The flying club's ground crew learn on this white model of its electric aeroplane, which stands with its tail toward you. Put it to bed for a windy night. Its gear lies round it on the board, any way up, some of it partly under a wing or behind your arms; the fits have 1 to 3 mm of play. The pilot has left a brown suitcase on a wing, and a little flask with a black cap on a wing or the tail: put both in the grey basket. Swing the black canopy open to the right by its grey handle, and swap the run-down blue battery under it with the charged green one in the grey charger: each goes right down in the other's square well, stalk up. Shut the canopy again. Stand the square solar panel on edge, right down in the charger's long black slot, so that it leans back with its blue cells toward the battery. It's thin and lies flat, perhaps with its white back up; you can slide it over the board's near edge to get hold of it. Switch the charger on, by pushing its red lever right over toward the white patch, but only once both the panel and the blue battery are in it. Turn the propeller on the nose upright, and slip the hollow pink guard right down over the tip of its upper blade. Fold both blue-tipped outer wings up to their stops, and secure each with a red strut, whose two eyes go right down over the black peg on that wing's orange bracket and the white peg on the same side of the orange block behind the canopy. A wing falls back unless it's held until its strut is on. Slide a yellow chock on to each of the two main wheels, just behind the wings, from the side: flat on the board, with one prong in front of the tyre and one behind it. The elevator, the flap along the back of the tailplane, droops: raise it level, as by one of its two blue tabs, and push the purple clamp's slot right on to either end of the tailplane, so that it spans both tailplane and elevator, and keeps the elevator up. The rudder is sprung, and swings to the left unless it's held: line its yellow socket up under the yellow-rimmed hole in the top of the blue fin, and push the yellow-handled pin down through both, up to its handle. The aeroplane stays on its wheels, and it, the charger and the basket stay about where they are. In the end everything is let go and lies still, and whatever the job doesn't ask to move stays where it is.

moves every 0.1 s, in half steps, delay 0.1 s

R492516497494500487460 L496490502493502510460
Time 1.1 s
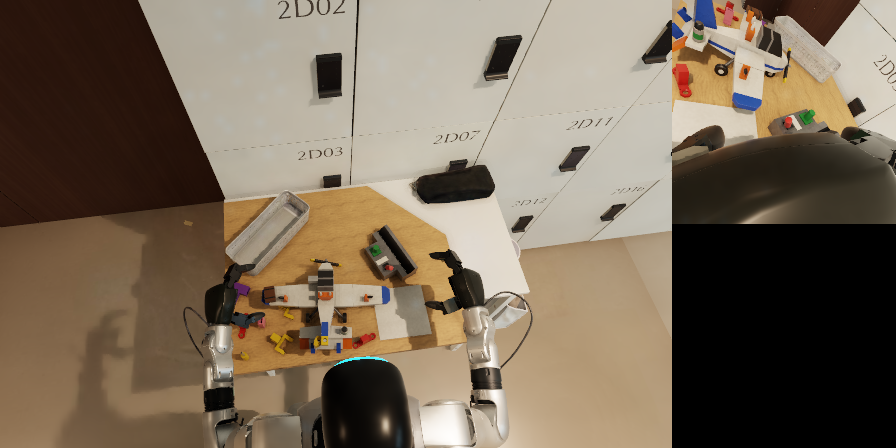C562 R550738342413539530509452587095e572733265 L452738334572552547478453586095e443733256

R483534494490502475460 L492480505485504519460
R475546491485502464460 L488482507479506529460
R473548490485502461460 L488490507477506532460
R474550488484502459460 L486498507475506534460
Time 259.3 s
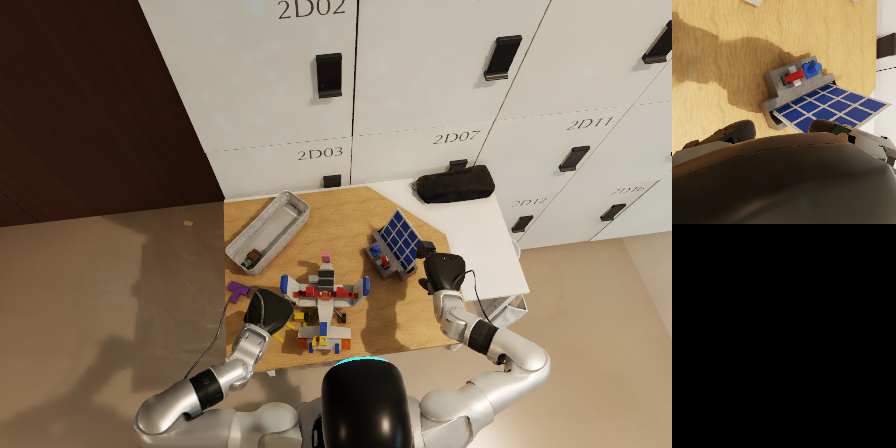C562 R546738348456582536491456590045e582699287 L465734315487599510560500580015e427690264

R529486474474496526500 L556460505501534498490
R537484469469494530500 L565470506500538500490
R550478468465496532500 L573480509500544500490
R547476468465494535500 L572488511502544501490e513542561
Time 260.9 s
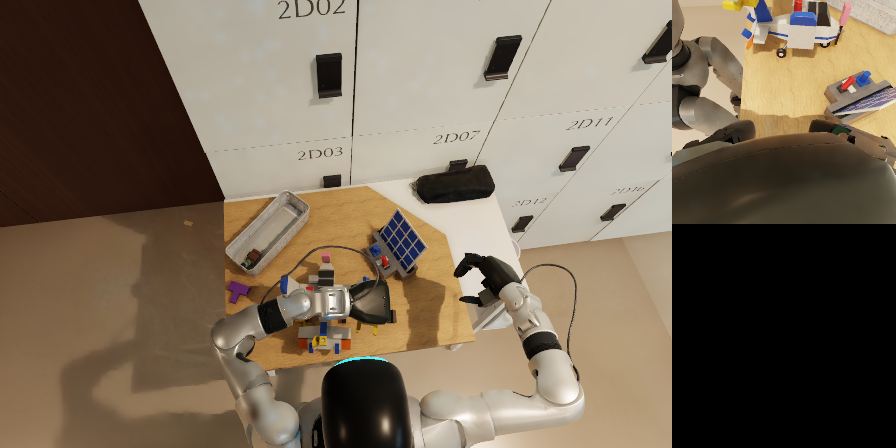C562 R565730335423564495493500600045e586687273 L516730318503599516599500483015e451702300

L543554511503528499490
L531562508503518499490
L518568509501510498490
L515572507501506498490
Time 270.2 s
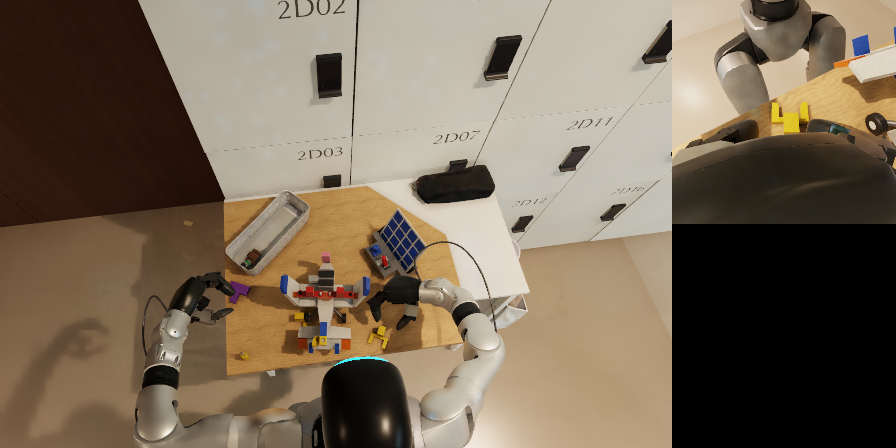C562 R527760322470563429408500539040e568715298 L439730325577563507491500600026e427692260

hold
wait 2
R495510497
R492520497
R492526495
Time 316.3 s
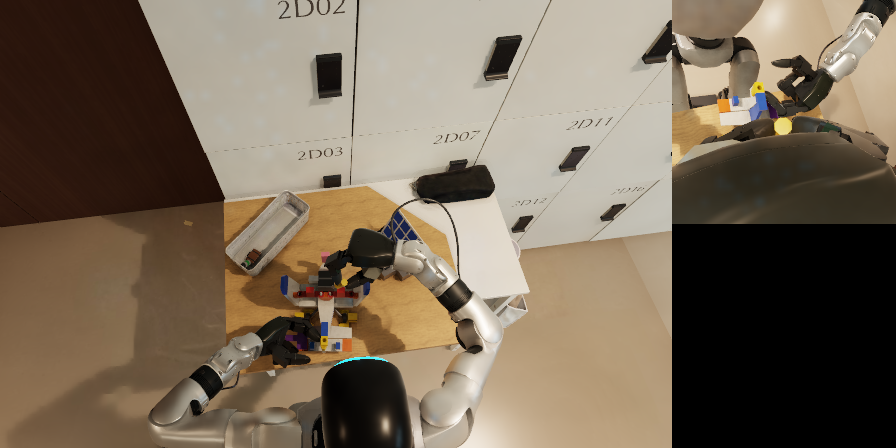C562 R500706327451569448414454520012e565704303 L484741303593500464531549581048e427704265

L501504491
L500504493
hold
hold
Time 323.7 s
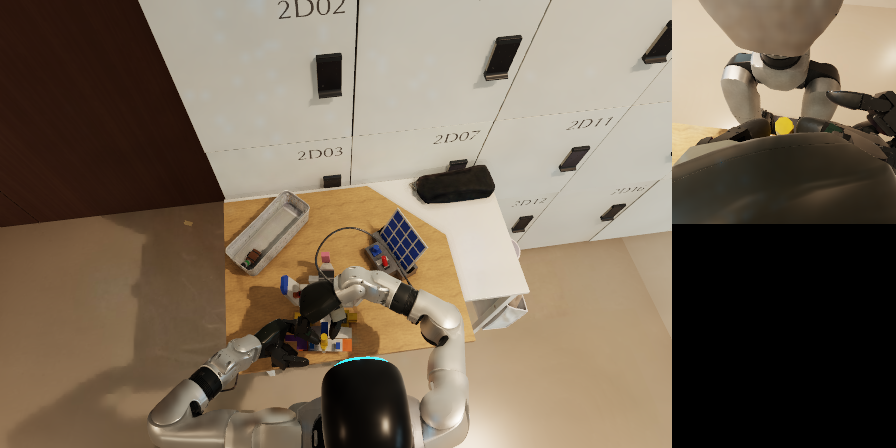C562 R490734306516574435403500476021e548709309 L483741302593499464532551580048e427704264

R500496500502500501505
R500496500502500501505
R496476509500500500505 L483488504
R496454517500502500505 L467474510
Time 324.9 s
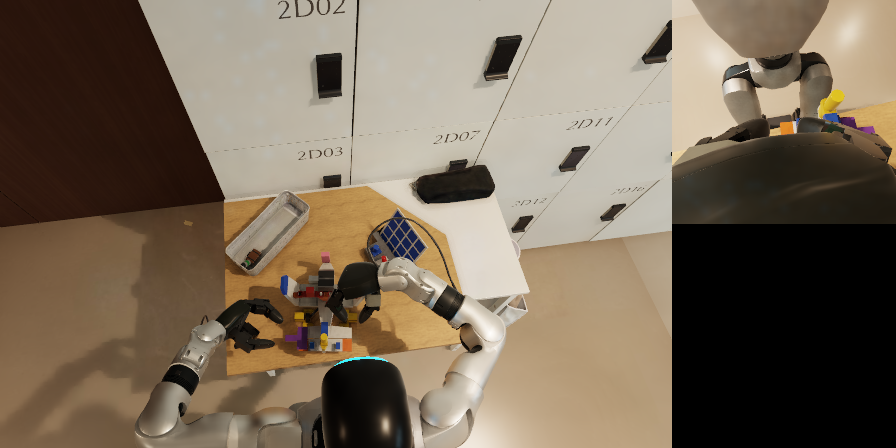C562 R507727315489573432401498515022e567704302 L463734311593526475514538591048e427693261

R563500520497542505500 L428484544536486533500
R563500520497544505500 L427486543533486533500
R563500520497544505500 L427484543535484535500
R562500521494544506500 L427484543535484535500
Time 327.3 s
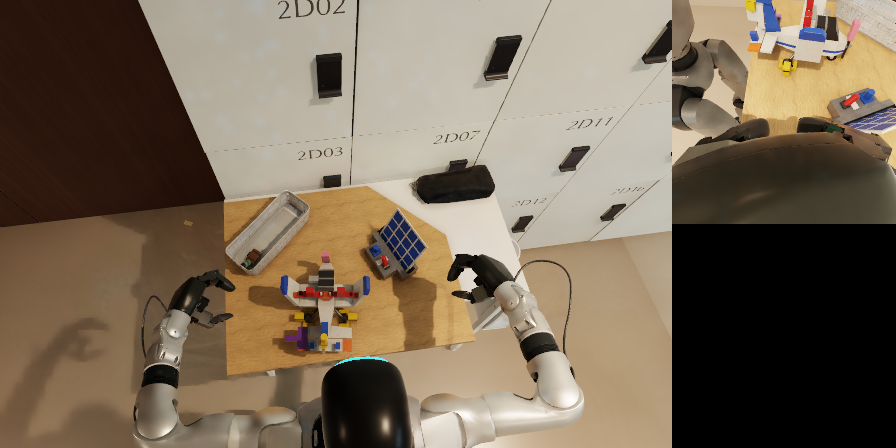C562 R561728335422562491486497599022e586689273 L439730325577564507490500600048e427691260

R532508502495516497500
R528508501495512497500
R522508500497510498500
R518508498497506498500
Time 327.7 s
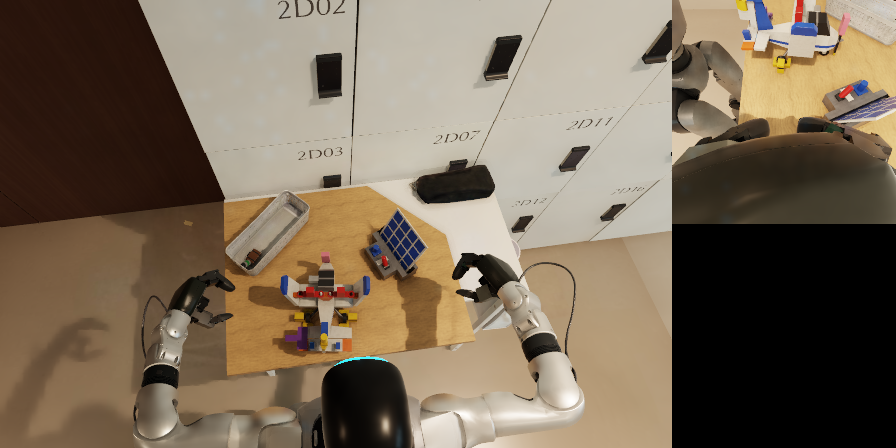C562 R564728335422562495492498600022e586689273 L439730325577564507490500600048e427691260

R514508497497504498500
R514508497498504496500
R512508496498504496500
R509508497
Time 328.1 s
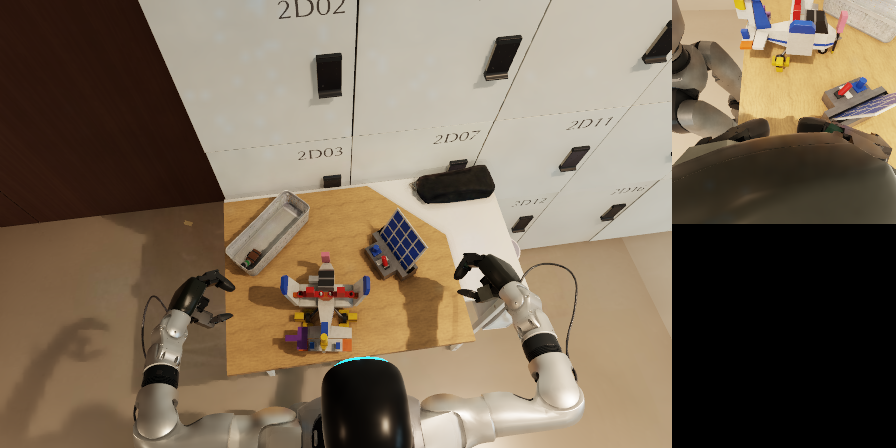C562 R564728335422562495493499600022e586689272 L439730325577564507490500600048e427691260

R507504497
R504502498
hold
hold
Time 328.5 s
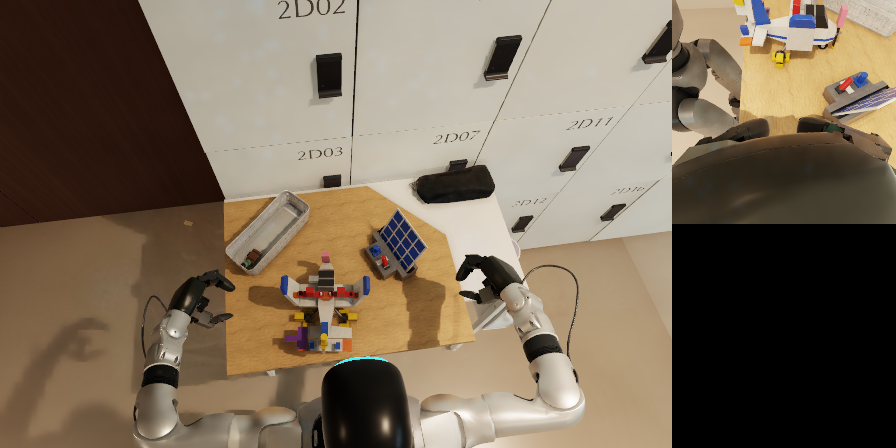C562 R565729335422563496494499600022e586688272 L439730325577564507490500600048e427691260

hold
hold
hold
hold
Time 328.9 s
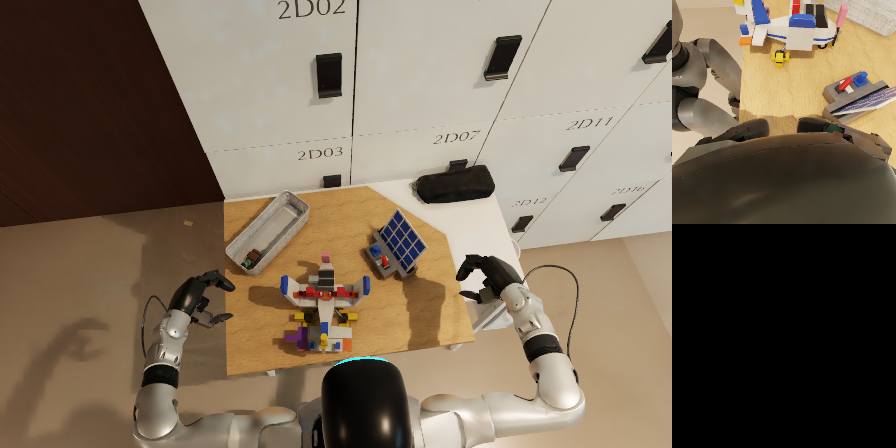C562 R566729335423563496494499600022e586688272 L439730325577564507490500600048e427691260

hold
hold
hold
hold
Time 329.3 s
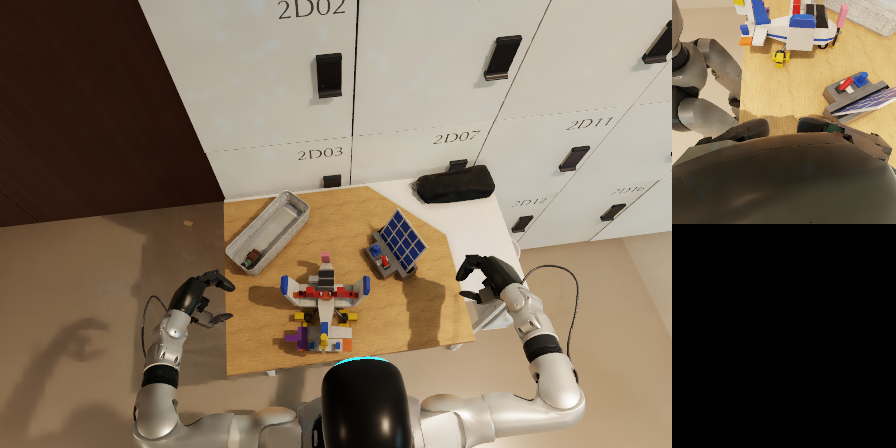C562 R565729335423563496494499600022e586688272 L439730325577564507490500600048e427691260

hold
hold
hold
hold
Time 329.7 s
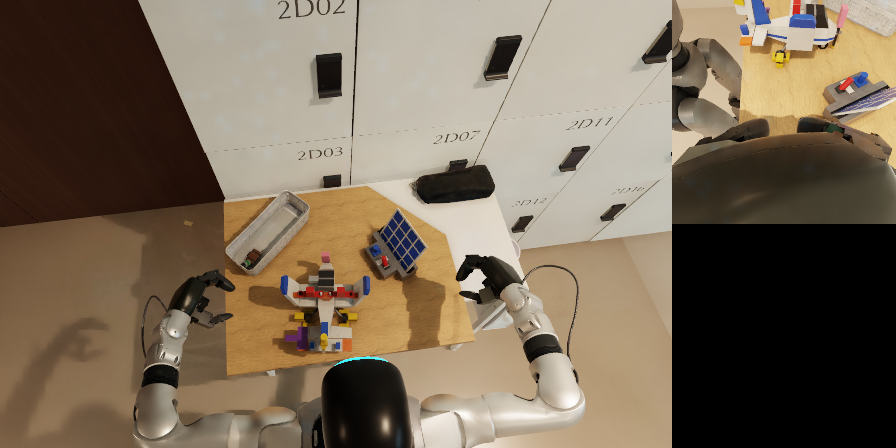C562 R565729335423563496494499600022e586688272 L439730325577564507490500600048e427691260

done
